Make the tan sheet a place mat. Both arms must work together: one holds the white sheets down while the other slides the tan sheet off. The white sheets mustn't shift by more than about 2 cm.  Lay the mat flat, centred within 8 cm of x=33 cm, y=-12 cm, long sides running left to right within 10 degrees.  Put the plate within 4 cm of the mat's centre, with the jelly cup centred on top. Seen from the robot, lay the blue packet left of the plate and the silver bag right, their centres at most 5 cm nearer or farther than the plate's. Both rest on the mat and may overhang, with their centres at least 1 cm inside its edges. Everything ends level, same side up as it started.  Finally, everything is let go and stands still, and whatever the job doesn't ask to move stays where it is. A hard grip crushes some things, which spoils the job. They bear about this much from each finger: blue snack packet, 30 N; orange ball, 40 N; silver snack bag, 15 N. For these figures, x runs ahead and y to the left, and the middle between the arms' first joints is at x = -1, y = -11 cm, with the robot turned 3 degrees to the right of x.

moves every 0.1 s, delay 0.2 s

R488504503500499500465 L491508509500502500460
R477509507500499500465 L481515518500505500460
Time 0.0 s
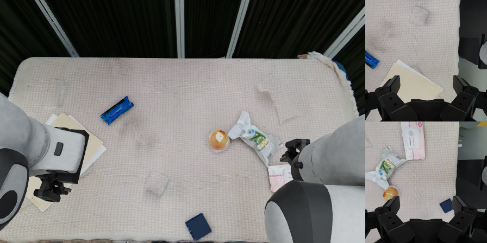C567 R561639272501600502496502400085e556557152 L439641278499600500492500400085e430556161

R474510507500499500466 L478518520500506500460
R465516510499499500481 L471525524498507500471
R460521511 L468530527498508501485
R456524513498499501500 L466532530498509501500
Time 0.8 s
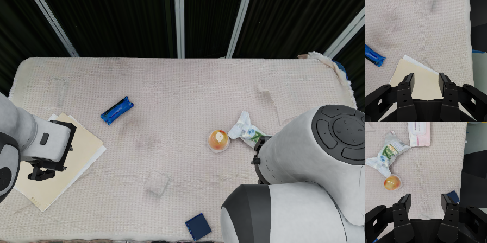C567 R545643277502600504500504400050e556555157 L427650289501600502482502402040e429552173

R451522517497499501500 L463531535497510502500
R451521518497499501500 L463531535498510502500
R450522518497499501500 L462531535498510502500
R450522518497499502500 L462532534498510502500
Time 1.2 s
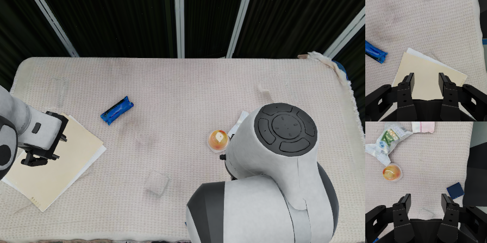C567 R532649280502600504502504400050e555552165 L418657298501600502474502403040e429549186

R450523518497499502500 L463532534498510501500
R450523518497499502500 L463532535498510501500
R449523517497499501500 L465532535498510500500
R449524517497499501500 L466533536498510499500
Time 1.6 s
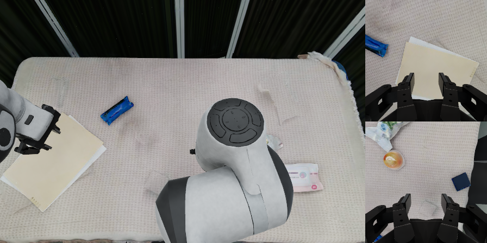C567 R519653284502600504504504400050e553550174 L408665306499600502465501406040e428549200

R449524517497499501500 L467533536498509499500
R450524518497499501500 L467534536498509499500
R451524519497499500500 L467534536499509499500
R452524519 L467534537499509499500
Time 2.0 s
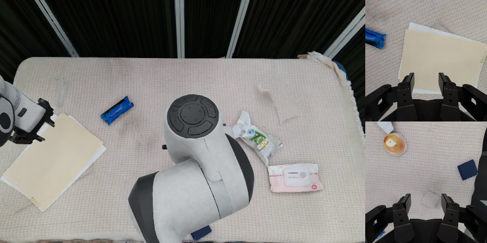C567 R505658288500600503506503400050e550549185 L398672315499600501457500410040e427551214

R452525520498498499500 L467535536499509499500
R452525520 L467535536499509499500
R452525520498498499500 L468537535499508498500
R452525520 L469539535500507498500
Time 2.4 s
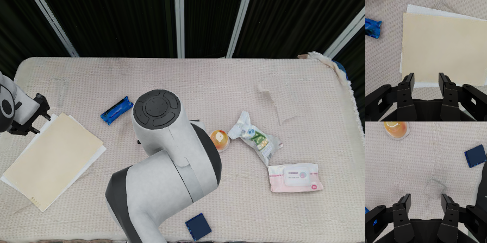C567 R492663291499600502508502400050e548550197 L389680323499600500449499414040e425556228

R452525520499498499500 L471542534500505498500
R451525520 L473544533500503498500
R451526519499498499500 L477547531
R450526519 L478548530
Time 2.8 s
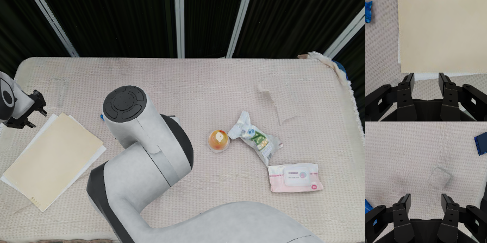C567 R479668295499600502510502400050e544553210 L380688331499600500444499417040e423563240

R450526519499498499500 L482548527
R450526519 L484546524
R451526519499498499500 L488538519
R452525520498498498500 L492531516
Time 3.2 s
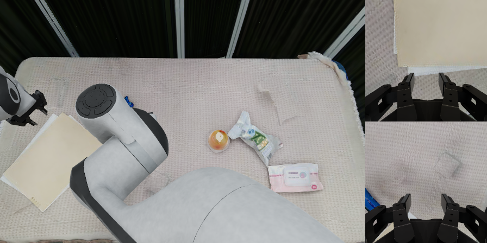C567 R465673299499600502512502401050e540557221 L374700337499600499444498417040e419571250

R454525520498498498500 L496520512
R454525521499498497500 L498513510
R455526521499498497500 L500508508
R454527521499499497500 L500506507
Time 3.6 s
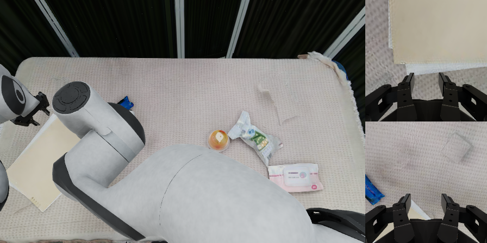C567 R451678303498600501515501401050e534565231 L371707340498600498444498417040e417577255

R454528520499499497500 L501507506
R455529521500499497500 L501507505
R456531521500499497500 L500507504
R457533521 L499506503
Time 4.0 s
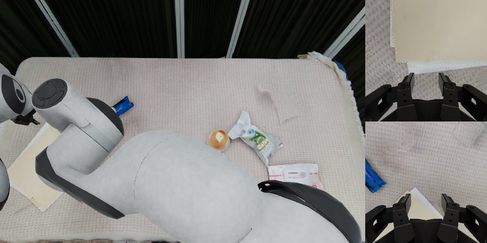C567 R438683306498600500517500401050e526574239 L371708341499600499444499417040e417577256

R459536520 L499504502
R460538520 L500502501
R464540519501501497500
R470539517501501497500 L501498500
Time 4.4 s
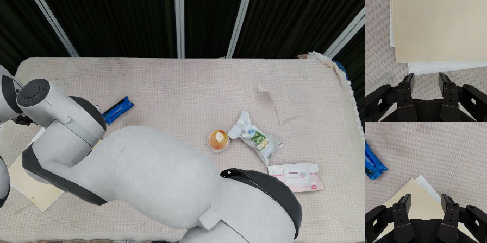C567 R426690310498600499519499402050e518585244 L371710341501600499443500418040e416579257

R476535515502501497500 L501498500
R482530514502501497500 L501498499
R487525512502501497500 L501498499
R490521510502501497500 L501499499
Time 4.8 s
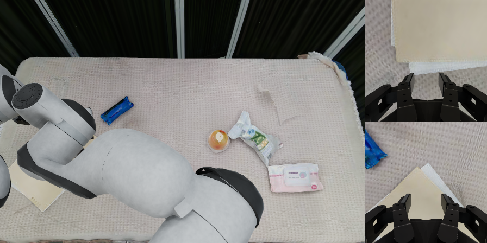C567 R417700313498600498519499402050e510597247 L371710342501600500443500418040e416579257

R493518509502501497500 L501499499
R494517508502500497500 L501499499
R496514507502500497500 L501499499
R497514506502500497500 L501499499
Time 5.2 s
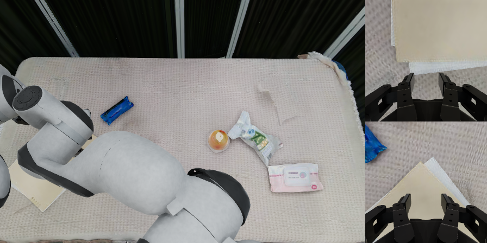C567 R414705314498600498518499402050e507604248 L371710342501600500443500418040e416579257

R497514506502500497500 L501499499
R497515506502500497500 L501499499
R498514506502500497500 L501499499
R499512505502500497500 L501499499
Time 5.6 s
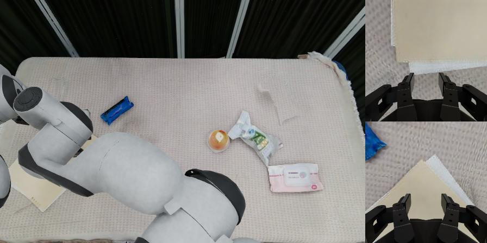C567 R413707315498600498518499402050e506606248 L371710342501600500443500418040e416579257

R500509505502500497500 L501499499
R500507505502500497500 L501499499
R501506505502500497500 L501499499
R501507504502500497500 L501499499
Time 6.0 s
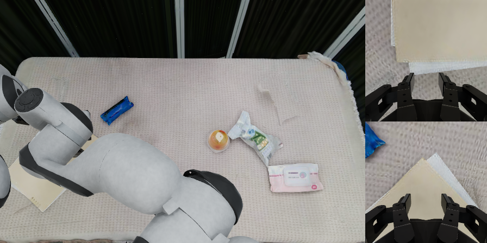C567 R412708315498600498518499402050e505608248 L371710342501600500443500418040e416579257

R500507503 L500499498
R499506502 L500499498
R499503501 L500499498
L500499498
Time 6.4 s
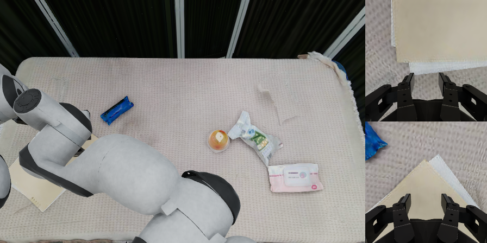C567 R413710316500600500518500402050e505610248 L371710342501600500443500418040e416579257

L500499498
R501498500 L500499498
R501498500 L500499498
L500499498
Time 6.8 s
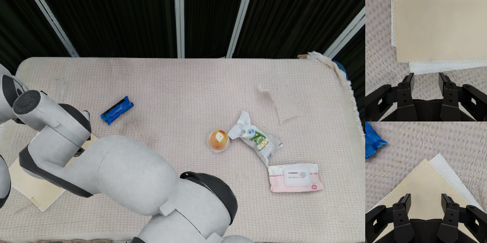C567 R412710316500600500518500402050e504611248 L371709342501600500443500418040e416579257

hold
hold
hold
hold
hold
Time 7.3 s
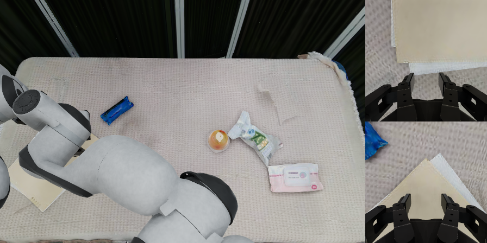C567 R412710316500600500518500402050e504611248 L371709341501600500443500418040e416579257

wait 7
R501501500 L499502502
R500503501 L499504504
R499505501 L498505506
R498507502 L497507507
R498509502 L497509507
R497511502 L497512507
R496513502 L497514507
R496515502 L497516507
R495515502 L497517508
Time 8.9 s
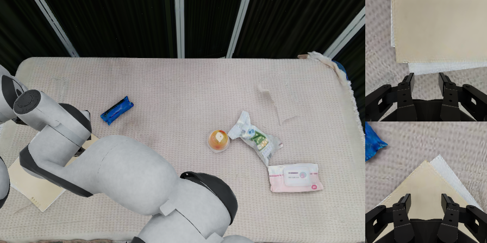C567 R413711316501600500518500402050e504611248 L371709341501600500443500418040e416579257

R495515503 L497518509
R494515503 L497518510
R493515504 L497518510
R492515504 L497518511
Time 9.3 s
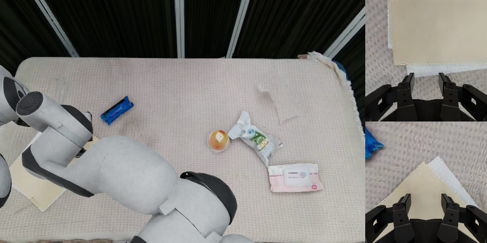C567 R414713316502600499518499402050e504612248 L371711340501600499443499418040e416579257

R491515505 L497518511
R491515505 L498518512
R490515506 L498518512
R490515506 L498518513
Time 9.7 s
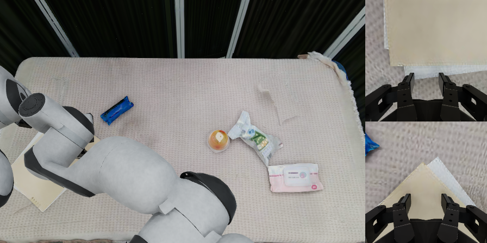C567 R414715315502600498518498402050e504613248 L371714340500600498443499418040e416581258

R490516506 L498518513
R491518505 L498518513
R491520505 L498518514
R500500500500500500500 L500500500500500500500
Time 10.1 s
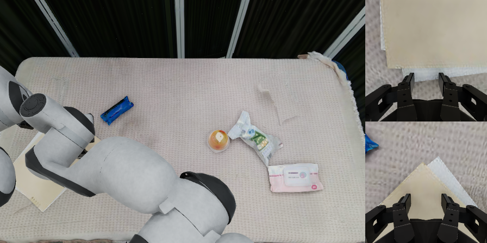C567 R414716315502600498517498402050e504614248 L371716340500600498443498418040e416582259

hold
hold
hold
hold
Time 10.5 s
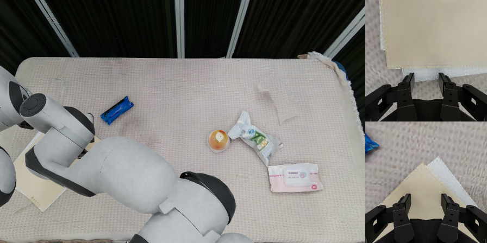C567 R414716315502600498517498402050e504614248 L371716340500600498443498418040e416582259

hold
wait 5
R500503499 L500503500
R500506499 L500506500
R499508499 L500509500
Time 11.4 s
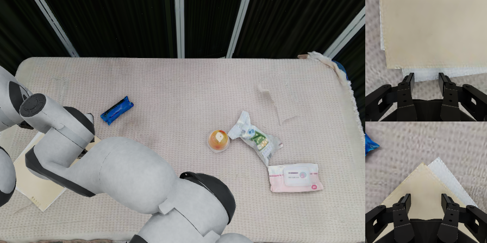C567 R414716316502600499517498402050e504614248 L371716340500600498443498418040e416582259

R499510499 L500512500
R506509492500501501500 L500512500
R513509486500502502500 L500512500
R523508476500504502500 L500511500
R533507467500506502500 L500511500
R542507459498507501500 L500511500
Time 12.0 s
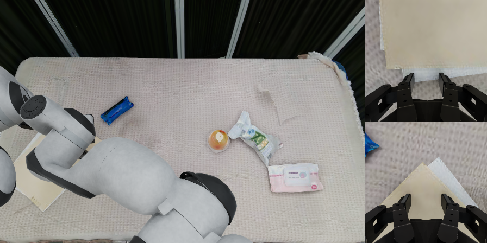C567 R415716315501600501517500401050e504611248 L371716340500600498443498418040e416582259

R548507454497508500500 L500511500
R550507452497509499500 L500511500
R549507452497510499500 L500511500
R547507452497511499500 L500511500
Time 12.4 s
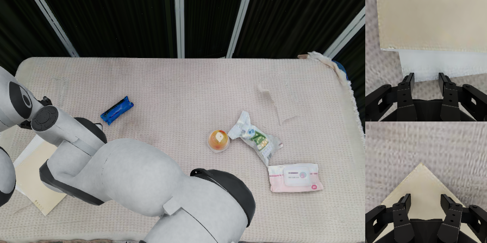C567 R422716309499600502510502401050e509599247 L371716340500600498443499418040e416582259

R546507452497512500500 L500511500
R545507452497512500500 L500511500
R544506453497513500500 L500511500
R544506453497514500500 L500511500
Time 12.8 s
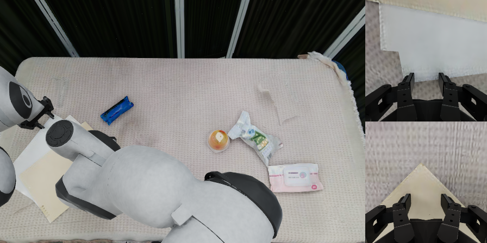C567 R433716299500600502498502400050e514588243 L371716340500600498443499418040e416582259

R543506453497515500500 L500511500
R542506454498515500500 L500511500
R542506454498515500500 L500511500
R542505454498516500500 L500511500
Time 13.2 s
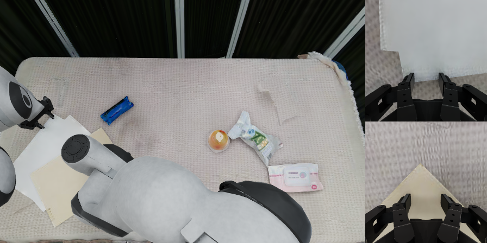C567 R444716290500600502483502401050e518579238 L371716340500600498443499418040e416582259

R541505454498516500500 L500511500
R541505454498517500500 L500511500
R540506454498517500500 L500511500
R540506455498517500500 L500511500
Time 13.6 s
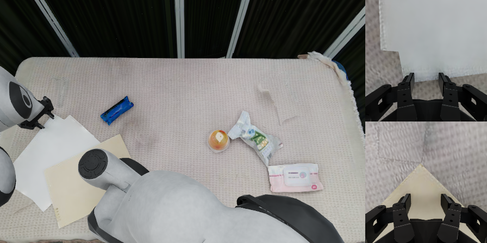C567 R455716281500600501467501406050e522572233 L371716340500600498443499418040e416582259

R541506455498517500500 L500511500
R542506456498517500500 L500511500
R542506457498516499500 L500511500
R532506466498511499500 L500511500
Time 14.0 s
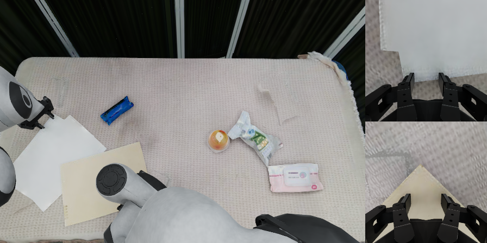C567 R466716272499600501450501414050e525566228 L371716340500600498443499418040e416582259

R530506469498510499500 L500511500
R527506472498508499500 L500511500
R525506474499508499500 L500511500
R519506477499505499500 L500511500
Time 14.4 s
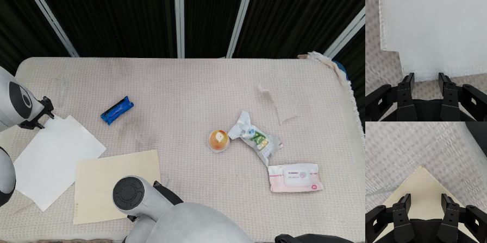C567 R475716266500600501438500422050e528563224 L371716340500600498443499418040e416582259

R518506479499504499500 L500511500
R516506480498503500500 L500511500
R515506482498503500500 L500511500
R515506483 L500511500
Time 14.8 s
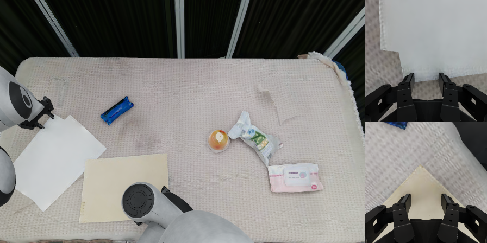C567 R480716263500600501433501426050e529561222 L371716340500600498443499418040e416582259

R514506484498501499500 L500511500
R513506485498501499500 L500511500
R513506485498502499500 L500511500
R513506486 L500511500
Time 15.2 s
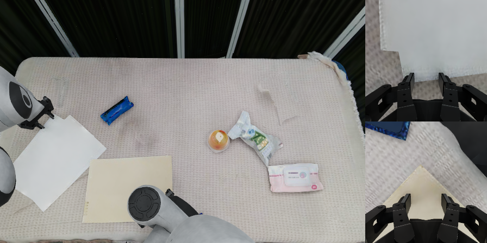C567 R483716261500600501431500428050e530560221 L371716340500600498443499418040e416582259

R511506486 L500511500
R509506487 L500511500
R507506488 L500511500
R506505489 L500511500
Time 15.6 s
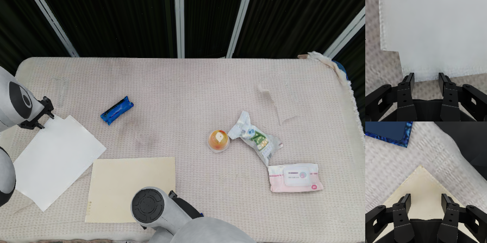C567 R485716260500600501429501429050e531560220 L371716340500600498443499418040e416582259

R505505490 L500511500
R504505490 L500511500
R504505490 L500511500
R504505490 L500511500
R502494495 L500511500
R500484500500500500500 L500511500
R504475498 L500511500
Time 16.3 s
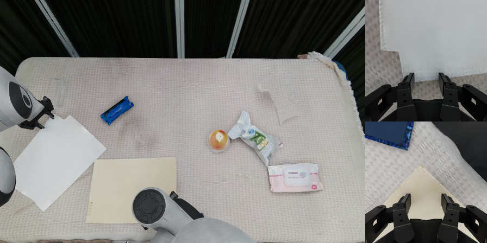C567 R486716259500600501429501430050e531559219 L371716340500600498443499418040e416582259

R506467496499498501500 L500511500
R510470492499489501500 L500511500
R515477490500481501500 L500511500
R518486489500474501500 L500511500
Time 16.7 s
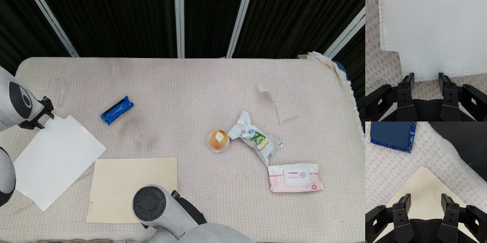C567 R487712260501600500427500431050e534557216 L371716340500600498443499418040e416582259

R519493488500471501500 L500511500
R518496488500470501535 L500511500
R516497490501469501535 L500511500
R515497491501469502534 L500511500
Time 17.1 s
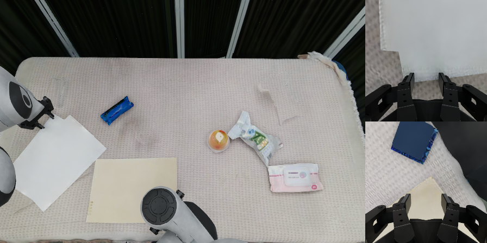C567 R493708257501600499444500417051e539554211 L371716340500600498443499418040e416582259

R514496491502469502522 L500511500
R514496492502469502509 L500511500
R515496492502469502500 L500511500
R515496492502468502500 L500511500
